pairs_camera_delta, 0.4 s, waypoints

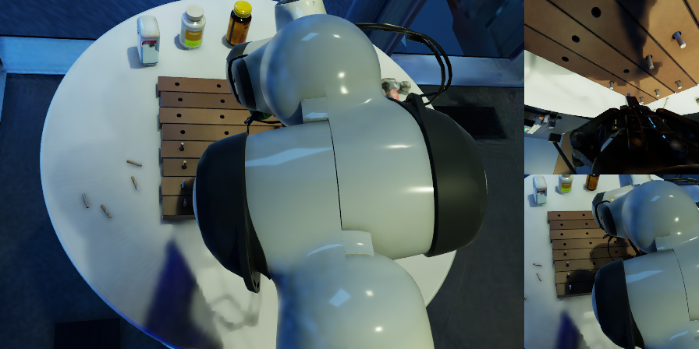R 136 1 941, 24 81 53, 68 -54 50, 4. Camera 850, 21 -48 -85

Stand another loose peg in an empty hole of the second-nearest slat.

position x=-14 y=-11 z=+7 rotation rx=-1.8 ry=+2.0 rz=-5.6 grip=-4
